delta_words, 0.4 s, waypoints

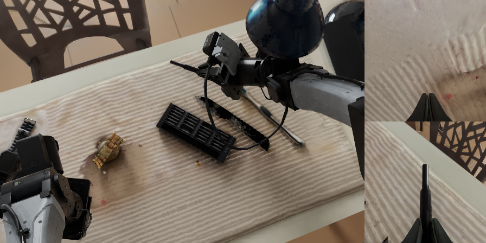R 46 774 377, -81 52 27, 31 0 95, 11. L -197 772 78, 0 100 1, 9 -1 100, 3. Camera 824, 0 95 32, 100 0 0

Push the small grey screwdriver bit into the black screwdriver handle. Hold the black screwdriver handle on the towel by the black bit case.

R left 14 near 45 tipnear 1 cw 2 close 11 L right 7 down 1 away 6 tipnear 1 cw 1 close 3
